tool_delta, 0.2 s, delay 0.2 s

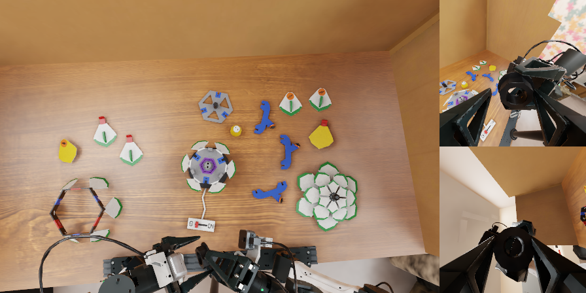R -16 651 -147, -80 -23 55, -34 94 -10, 55. L -33 655 -148, 90 32 31, 40 -30 -87, 67. Camera 1115, 1 99 12, 100 -1 0

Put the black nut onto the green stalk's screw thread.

R500504501500499500459 L498497499501498499503
